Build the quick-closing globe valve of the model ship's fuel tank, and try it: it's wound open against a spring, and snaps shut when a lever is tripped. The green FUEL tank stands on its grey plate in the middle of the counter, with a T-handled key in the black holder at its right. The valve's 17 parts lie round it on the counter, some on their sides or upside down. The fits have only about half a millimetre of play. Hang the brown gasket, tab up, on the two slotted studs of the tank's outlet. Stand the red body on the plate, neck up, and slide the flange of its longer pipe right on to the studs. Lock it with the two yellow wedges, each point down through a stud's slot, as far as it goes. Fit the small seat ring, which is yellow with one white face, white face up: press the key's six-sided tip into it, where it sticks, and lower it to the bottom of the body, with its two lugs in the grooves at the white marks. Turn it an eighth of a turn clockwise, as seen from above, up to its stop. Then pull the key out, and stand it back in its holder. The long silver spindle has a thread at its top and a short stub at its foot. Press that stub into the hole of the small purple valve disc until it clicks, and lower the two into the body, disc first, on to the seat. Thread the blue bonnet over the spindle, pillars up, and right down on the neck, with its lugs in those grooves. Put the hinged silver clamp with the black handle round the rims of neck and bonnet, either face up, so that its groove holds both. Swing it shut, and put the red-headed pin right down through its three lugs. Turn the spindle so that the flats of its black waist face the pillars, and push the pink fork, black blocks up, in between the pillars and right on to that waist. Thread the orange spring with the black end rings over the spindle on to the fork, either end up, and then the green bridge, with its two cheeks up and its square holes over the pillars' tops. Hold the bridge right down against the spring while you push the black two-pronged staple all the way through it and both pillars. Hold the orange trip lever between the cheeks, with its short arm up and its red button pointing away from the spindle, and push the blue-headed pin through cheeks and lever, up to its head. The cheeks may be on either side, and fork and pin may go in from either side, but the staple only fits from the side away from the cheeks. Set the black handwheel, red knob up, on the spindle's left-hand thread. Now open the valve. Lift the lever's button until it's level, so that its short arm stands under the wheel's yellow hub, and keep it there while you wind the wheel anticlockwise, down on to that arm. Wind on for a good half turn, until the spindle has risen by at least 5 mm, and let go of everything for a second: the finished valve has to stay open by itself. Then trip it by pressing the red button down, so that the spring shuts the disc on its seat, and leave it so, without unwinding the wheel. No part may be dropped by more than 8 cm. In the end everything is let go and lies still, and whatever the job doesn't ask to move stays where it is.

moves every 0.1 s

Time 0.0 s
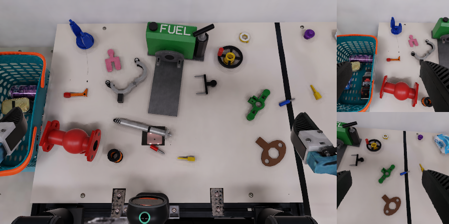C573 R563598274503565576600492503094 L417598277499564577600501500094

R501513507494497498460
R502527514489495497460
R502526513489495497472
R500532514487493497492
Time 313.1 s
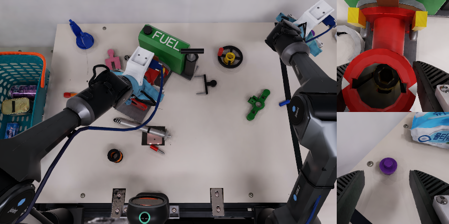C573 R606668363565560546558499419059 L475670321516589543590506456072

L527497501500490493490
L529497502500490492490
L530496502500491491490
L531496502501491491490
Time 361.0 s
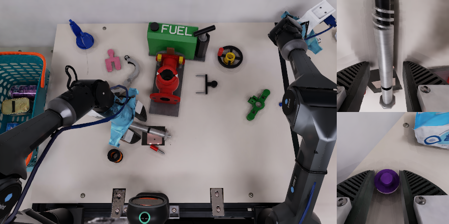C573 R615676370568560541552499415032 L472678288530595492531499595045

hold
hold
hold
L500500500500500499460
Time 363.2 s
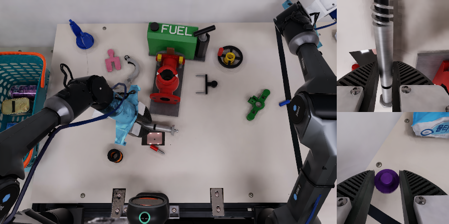C573 R602663365558569542549512414032 L479674288541591491522500598018

R473486485502500510490 L507495503500496496490
R471487481502500512490 L502496502
R466486477502501514490 L501497501
R474488484502501511490 L501497501
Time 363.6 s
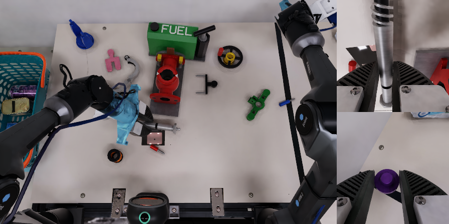C573 R594659360550576543545519413032 L479673289542590492520500598018

R472488484502500511490 L501497501
R469489479502500512490 L501497501
R464488475502501514490 L501497501
R472489482502500511490 L500497501
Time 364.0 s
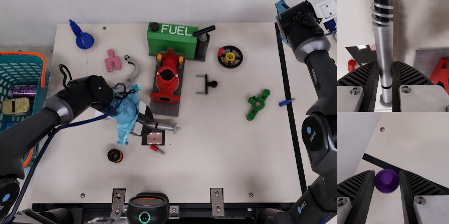C573 R584655353540581543541527413032 L480673289543590492519500598018

R471490482502500512490 L500497501
R469492478502500513490 L500498501
R465493473501500514490
R473494480501500511490
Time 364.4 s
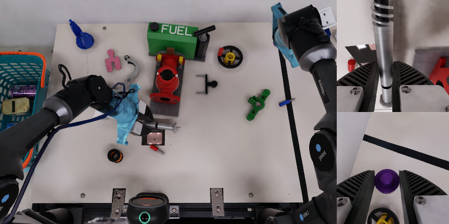C573 R574653346529585543536532412032 L480673289543590492519499598018

R471495480501500511490
R469497477501501512490
R465498472500501514490
R472498479500501512490
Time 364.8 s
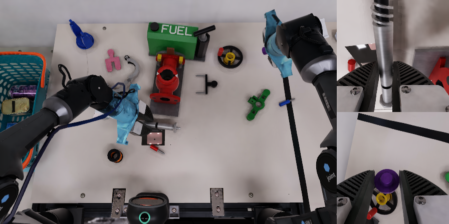C573 R565652339519589542530536412032 L480673289543590492519499598018

R472499479500501512490
R471501476499501512490
R467502471498501514490
R474502478499501511490
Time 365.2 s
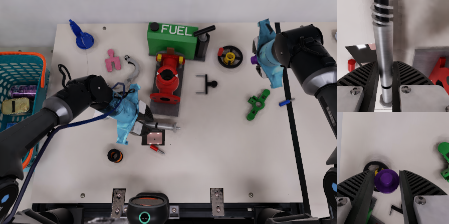C573 R557652332509591540524537410032 L480673289543590492519499598018

R474503477498502511490
R473504474498502512490
R469506469497502514490
R475504476498502511490
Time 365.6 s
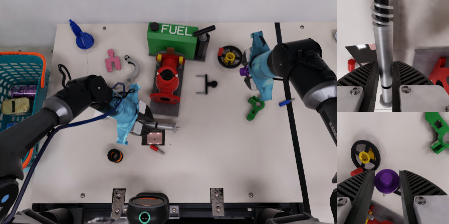C573 R548654322497593536517536408032 L480673289543590492519499598018

R476505476497502511490
R474507473496503511490
R471509468495503513490
R477507475496503511490
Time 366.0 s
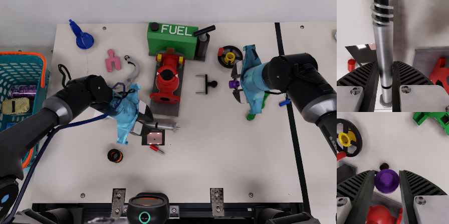C573 R540657313487594530510532406032 L480673289543590492519499598018

R478507474495503511490
R476507472495503511490
R473509467494504512490
R478507474495503510490
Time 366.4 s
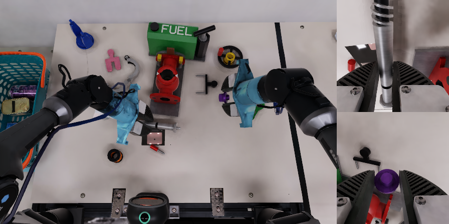C573 R532659304477594524504526403032 L480673289543590492519499598018

R479506473495504510490
R478506470494505511490
R475507465492506513490
R481505474494505510490
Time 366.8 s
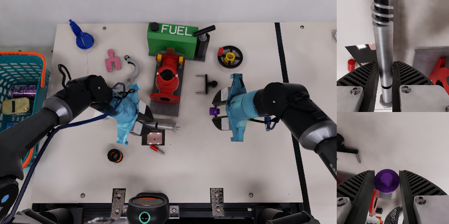C573 R525661295468593518497518402032 L480673289543590492519499598018

R480506474494505509490
R479506474494505509490
R479507473494506509490
R483505479495505508490
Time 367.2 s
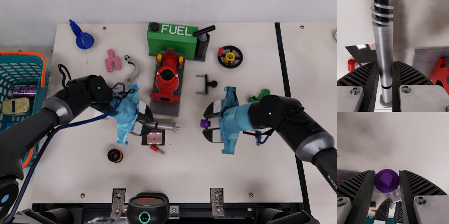C573 R519663287460591513491511401032 L480673289543590492519499598018

R484505486497504505490
R485506492498503504490
R486506494499503503490
R488507495498503502490
